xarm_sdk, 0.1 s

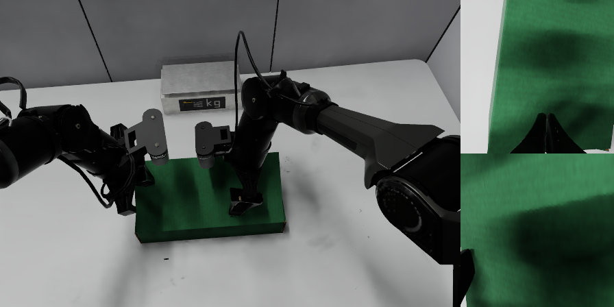R 333 -47 69, -17 29 -94, 98 -2 -18, 100. L 330 100 123, 16 -33 -93, -99 -10 -14, 0. Camera 12 -8 677, 54 -6 -84, -10 -99 0
right.set_servo_cartesian([332.5, -46.6, 69.5, -168.9, -16.3, 85.7])
right.set_gripper_position(850)
left.set_servo_cartesian([330.0, 99.5, 123.0, -171.7, -20.1, -87.1])
left.set_gripper_position(0)

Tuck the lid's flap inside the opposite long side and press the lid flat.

right.set_servo_cartesian([334.6, -45.6, 68.5, -169.7, -16.6, 86.1])
right.set_gripper_position(846)
left.set_servo_cartesian([335.5, 96.7, 109.9, -172.2, -20.0, -88.9])
